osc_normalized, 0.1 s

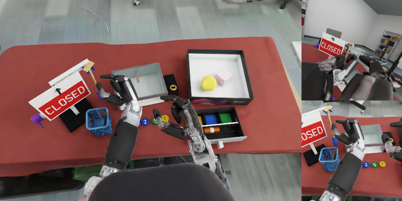R 332 -65 278, 65 76 7, 70 -63 35, 30, tips 19 12 141, 21 67 146, 4 36 88, -12 31 84, -31 31 83. L 498 112 192, 43 86 29, 89 -45 1, 22, tips 14 22 140, 13 67 145, 15 37 84, 30 31 80, 47 27 75. Camera 98 -6 766, 46 -7 -89, -16 -99 -1

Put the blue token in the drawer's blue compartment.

[0.000, 0.000, 0.000, 0.000, 0.000, 0.000, 0.28, 0.000, 0.000, 0.000, 0.000, 0.000, 0.000, 0.000, 0.000, 0.000, 0.000, 0.000, 0.000, 0.000, 0.000, 0.000, -0.078, 0.025, 0.085, 0.077, -0.109, -0.011, 0.45, 0.000, 0.000, 0.000, 0.000, 0.000, 0.000, 0.000, 0.000, 0.000, 0.000, 0.000, 0.000, 0.000, 0.000, 0.000]
